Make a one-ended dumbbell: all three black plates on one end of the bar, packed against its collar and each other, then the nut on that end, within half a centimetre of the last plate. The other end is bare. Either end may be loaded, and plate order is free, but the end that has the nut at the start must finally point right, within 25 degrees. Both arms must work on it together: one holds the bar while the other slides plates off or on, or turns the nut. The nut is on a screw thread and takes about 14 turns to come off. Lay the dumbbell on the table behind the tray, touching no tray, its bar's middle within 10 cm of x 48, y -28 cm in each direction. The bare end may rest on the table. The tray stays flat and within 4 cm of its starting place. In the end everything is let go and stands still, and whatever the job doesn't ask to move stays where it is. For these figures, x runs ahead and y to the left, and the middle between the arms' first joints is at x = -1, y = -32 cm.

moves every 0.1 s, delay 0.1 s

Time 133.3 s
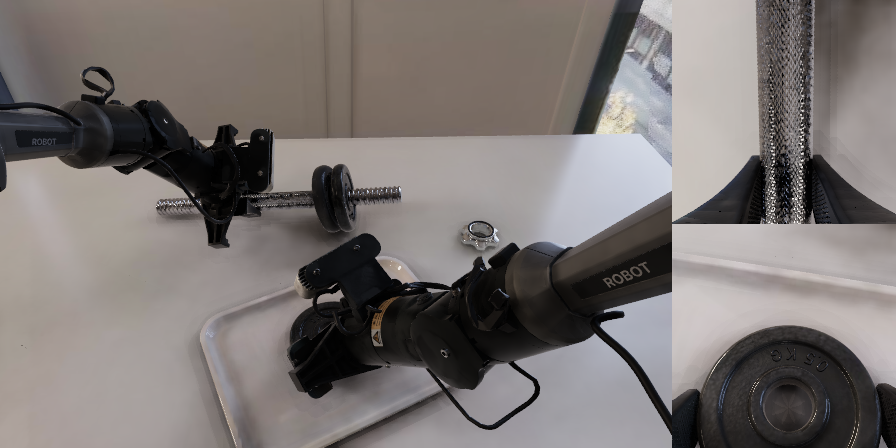C540 R496613334457573553577500563094 L470609390533579552496556417025

R492472510507500506490
R492472510507500506490
R493476509506500505490
R495482508505500504490
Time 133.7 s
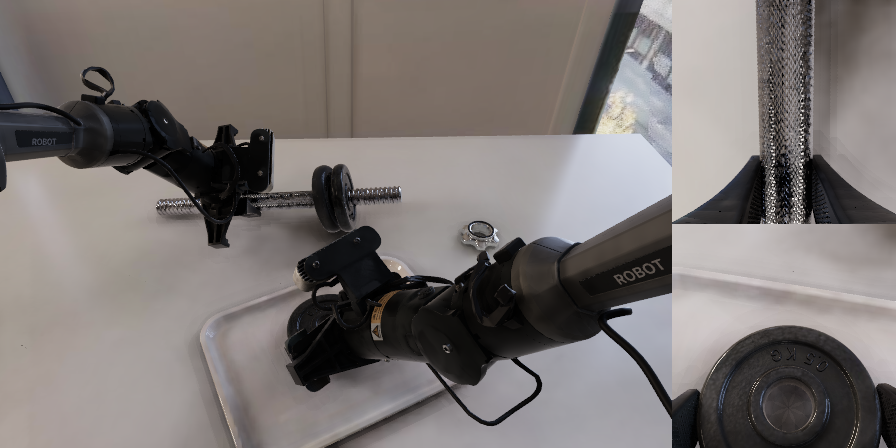C540 R495608336454570555577500563094 L470609390533579552496556417025

R497490505503500502490
R500497502
hold
hold
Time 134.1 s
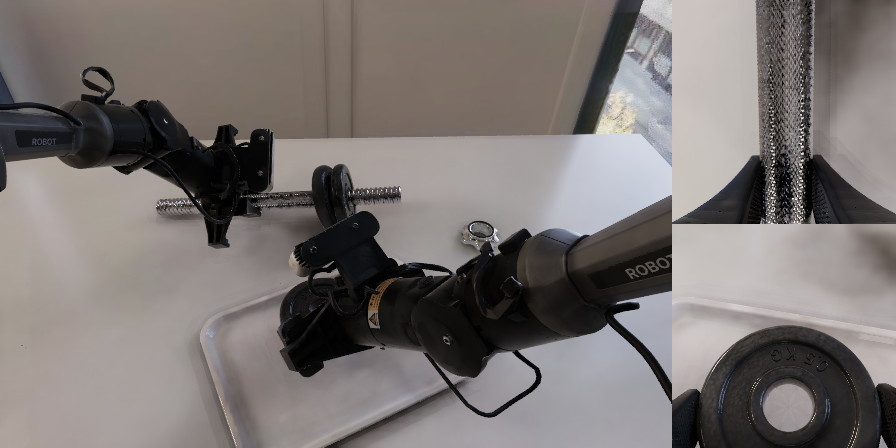C540 R494606337453568557577500564094 L470609390533579552496556417025

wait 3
R502500502498502501490
R505499504497505502490
R511497509494511505490
R515496512492515507490
R518495515489519509490
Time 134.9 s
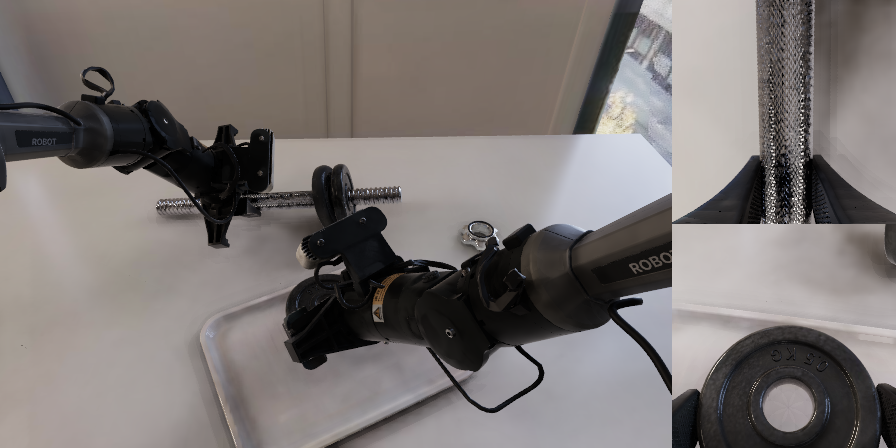C540 R497605339456568558582505557094 L470609390533579552496556417025

R519494517488521510490
R519494516488521510490
R519495515488521511490
R519495515488519511490
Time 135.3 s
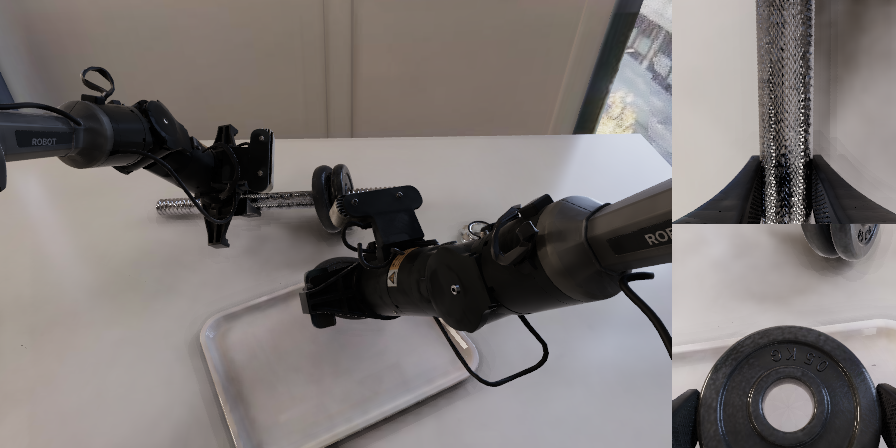C540 R503603345462570561592520534094 L470609390533579552496556417025

R519495514488519512490
R518495514488518513490
R517495514488519514490
R517495513488518514490
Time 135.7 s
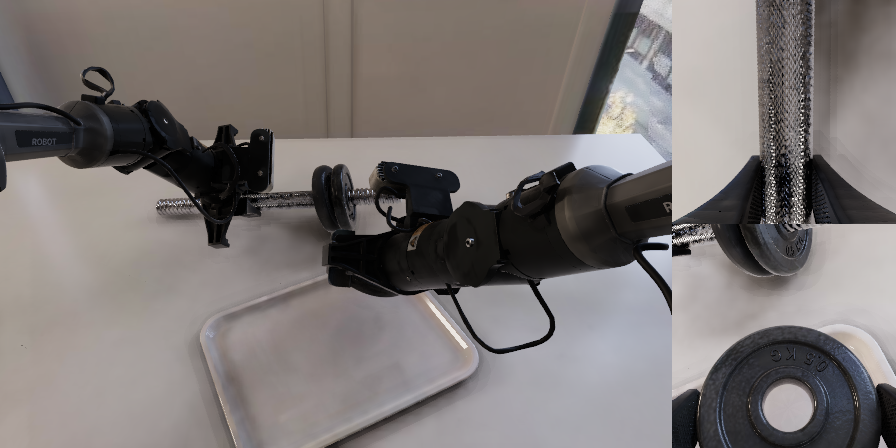C540 R510601351466572561593535511094 L470609390533579552496556417025

R516496513488518515490
R516496513488518515490
R516496513488517516490
R516497512488517516490
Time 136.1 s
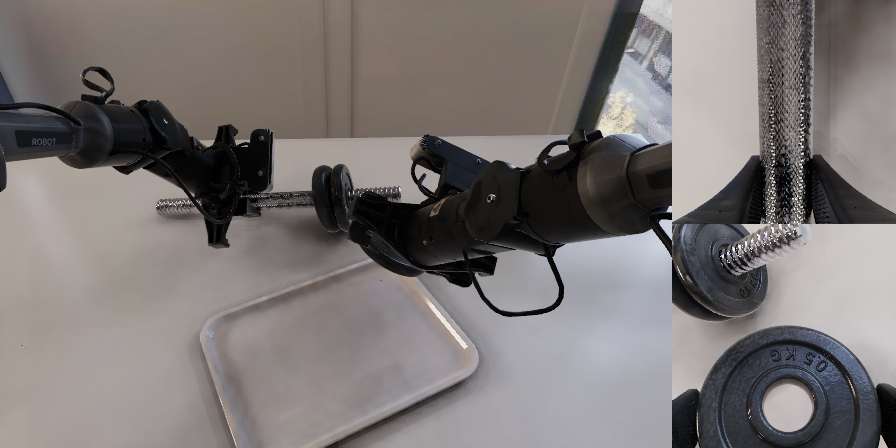C540 R516598357468573561586549487094 L470609390533579552496556417025

R515499512488516517490
R514500511488515517490
R514501511488514517490
R512502511488514518490
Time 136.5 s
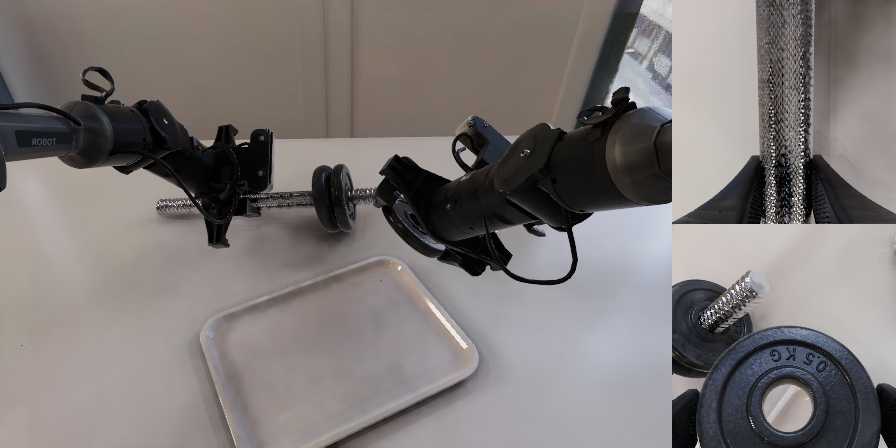C540 R523596363467572561571561465094 L470609390533579552496556417025

R511502512488514519490
R509502513488514520490
R508503513489513521490
R506504515489512521490
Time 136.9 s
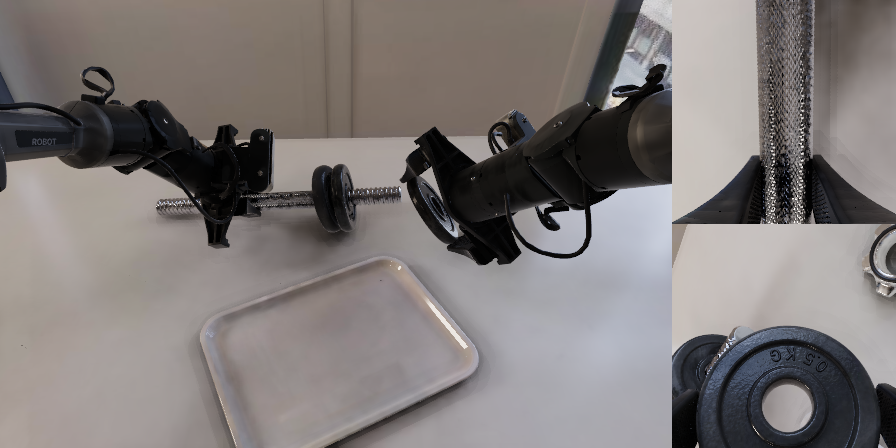C540 R529595369466571562550569449094 L470609390533579552496556417025

R503505516489511522490
R499507518489510523490
R496508518489509524490
R492509517490507524490
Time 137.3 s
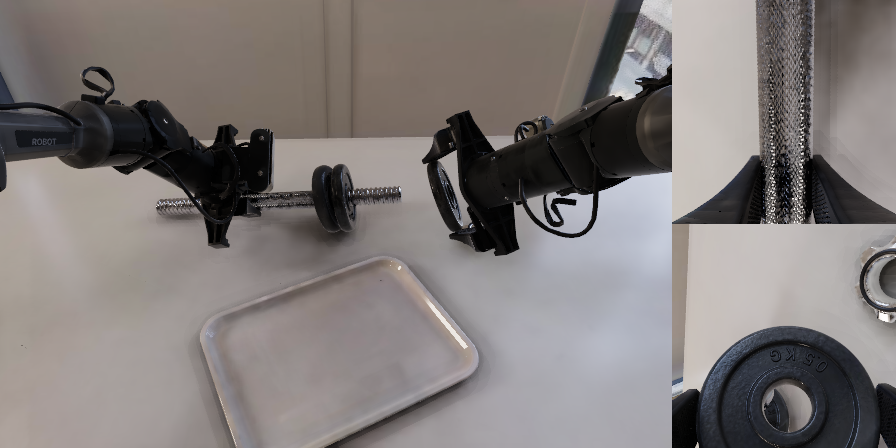C540 R533597377462568563526573437094 L470609390533579552496556417025

R489509514491505523490
R486506509493503519490
R482504504495500515490
R477501500496498511490
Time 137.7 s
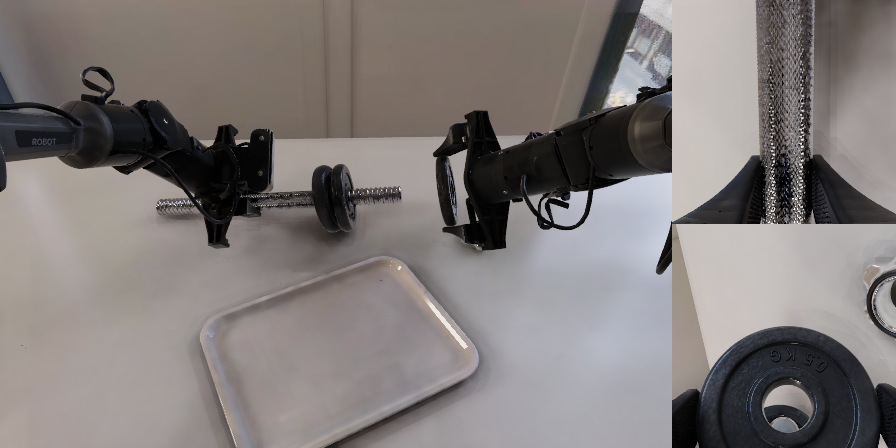C540 R535600383459565564507572431094 L470609390533579552496556417025

R475500499496496510490
R474500498497496509490
R476500496497495508490
R476501494497494507490
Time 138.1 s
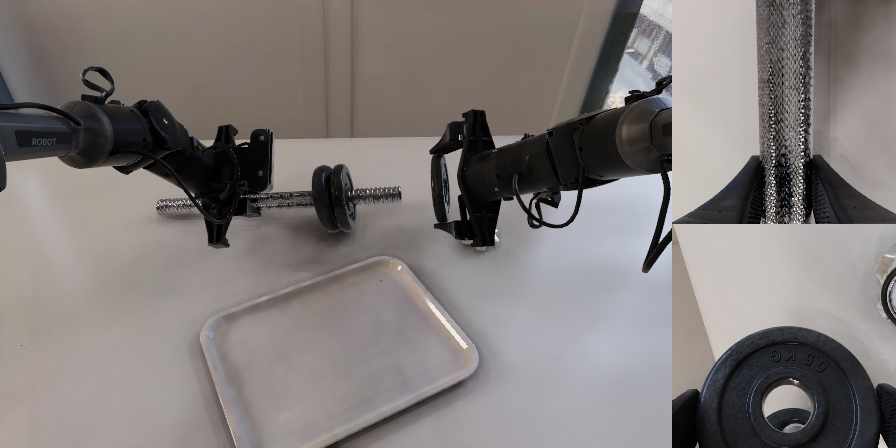C540 R532600385458564564502572430094 L470609390533579552496556417025

R475501494497494506490
R476500494498494506490
R478499493498494506490
R480499493498494505490
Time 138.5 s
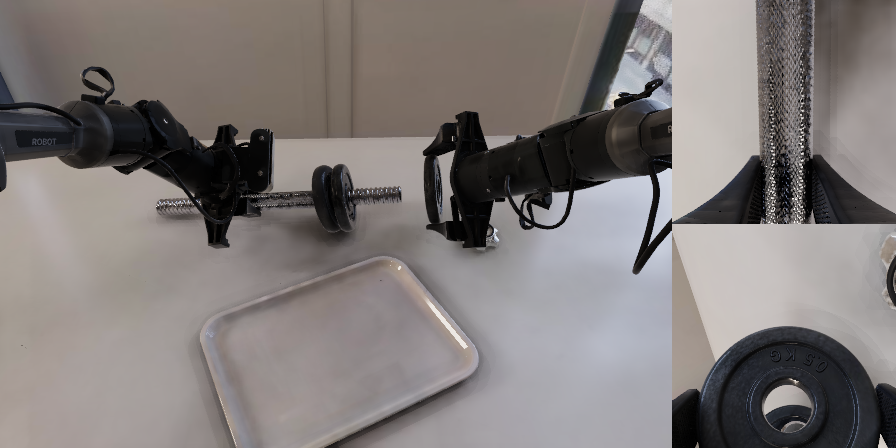C540 R530601385457564564502571430094 L470609390533579552496556417025

R483499493498495505490
R484499493498495505490
R484499493498495505490
R485499493498495504490
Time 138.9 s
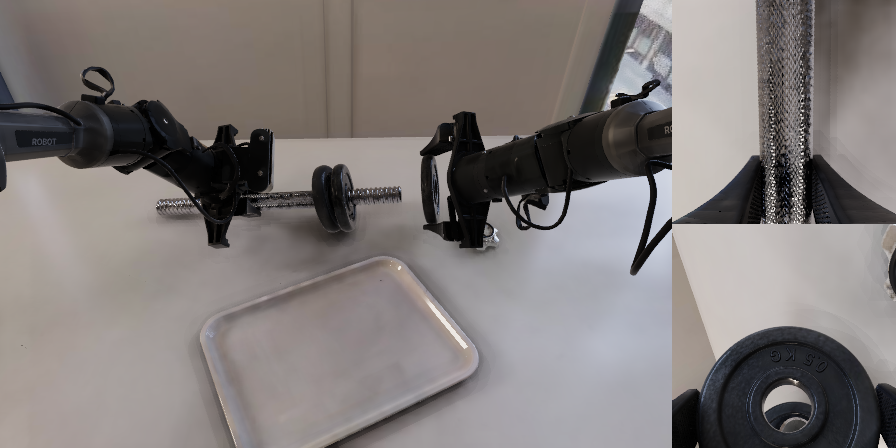C540 R529601384455563563501571430094 L470609390533579552496556417025

R488499494498495503490
R492499497499497502490
R497500499
hold
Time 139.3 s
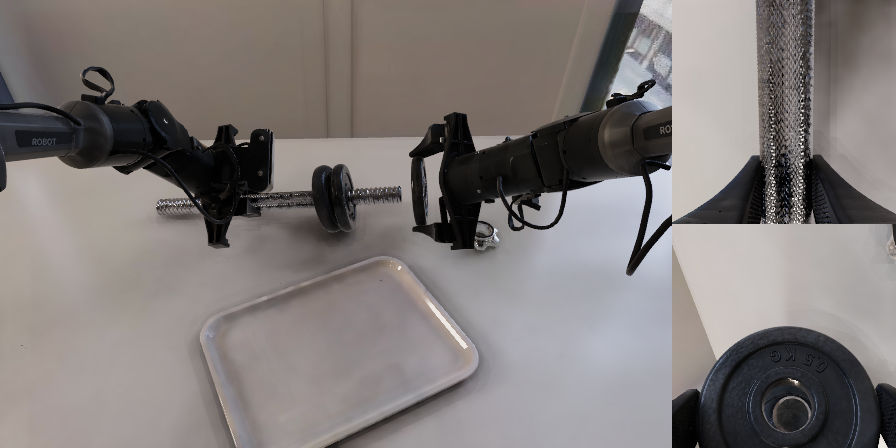C540 R526600383451562561501570429094 L470609390533579552496556417025

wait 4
R499501500
R496502501
R491503501499500500490
R486504501
R485503502497501500490
R484503502495502500490
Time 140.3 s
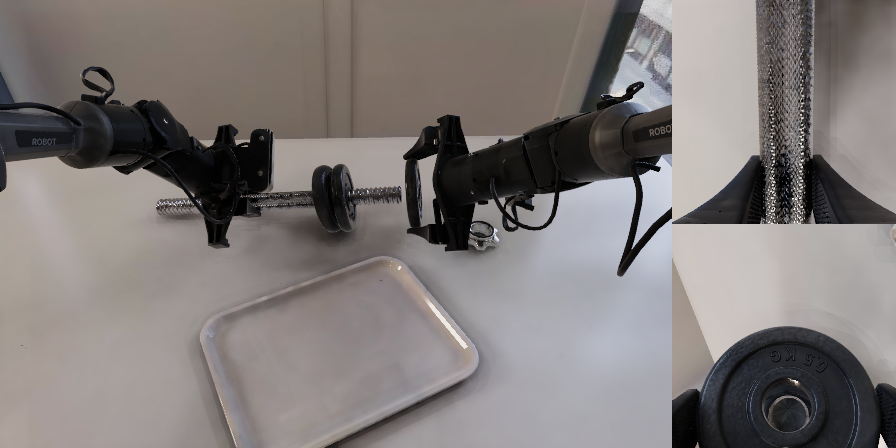C540 R522602383450563559502569428094 L470609390533579552496556417025

R483503503493502500490
R482503503493503500490
R479503504493503501490
R475504503493502501490
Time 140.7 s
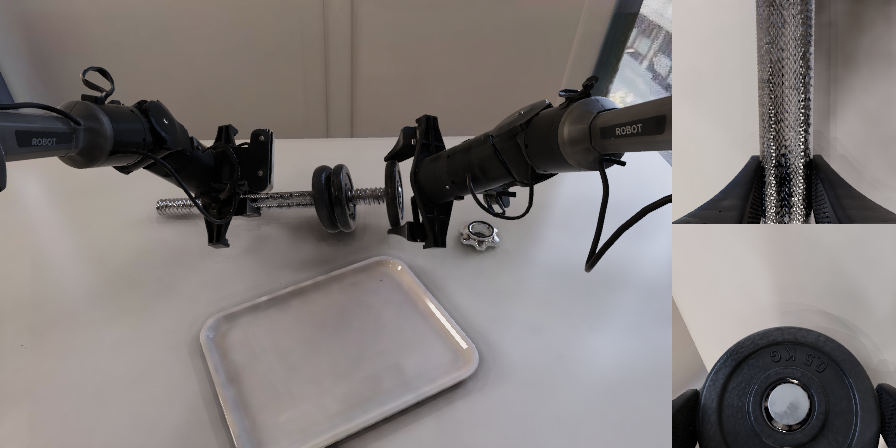C540 R516603384450568555501563422094 L470609390533579552496556417025

R472505504493502501490
R472504504493502501490
R474505503493503500490
R476505503493503500490
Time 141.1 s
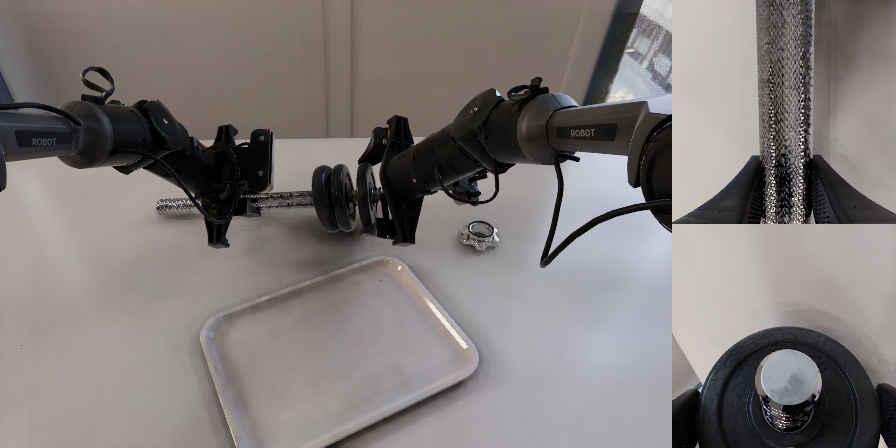C540 R506604385450572549500556417094 L470609390533579552496556417025

R483504503494503500490
R487504502495502500490
R489503501496502501490 L508498499
R487503501496502501490 L515496498
